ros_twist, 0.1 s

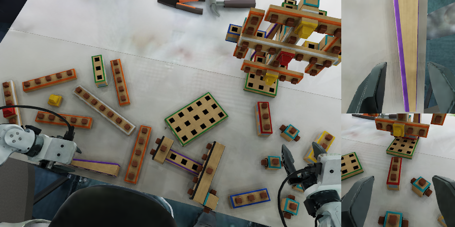R 296 -280 141, 90 29 -32, 30 -95 -1, 66. L 160 239 42, 1 -51 -86, -100 -2 0, 44. Camera 90 -33 687, 37 9 -92, 24 -97 0

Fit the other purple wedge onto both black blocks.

right_twist: {linear: {x: 0.000, y: 0.000, z: 0.000}, angular: {x: 0.00, y: 0.00, z: 0.00}}
right_gripper: {position: 0.067}
left_twist: {linear: {x: -0.005, y: -0.004, z: -0.029}, angular: {x: 0.02, y: 0.01, z: -0.01}}
left_gripper: {position: 0.045}
